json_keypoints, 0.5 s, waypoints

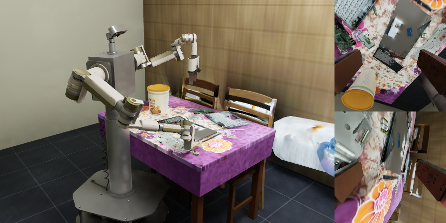R 501 62 54, -9 90 -42, -4 42 91, 84. L 416 372 345, 0 0 -100, -2 -100 0, 84. Camera 932 -1621 863, -32 89 -34, 94 34 0
{"right": {"points": [512.6, -46.2, 103.7, 503.2, 40.7, 6.4, 499.4, 83.9, 100.8]}, "left": {"points": [415.0, 371.3, 464.6, 414.7, 319.6, 344.4, 416.5, 423.6, 344.7]}}

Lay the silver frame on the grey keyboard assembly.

{"right": {"points": [513.9, -51.6, 103.9, 504.4, 35.1, 6.4, 500.0, 78.4, 100.8]}}
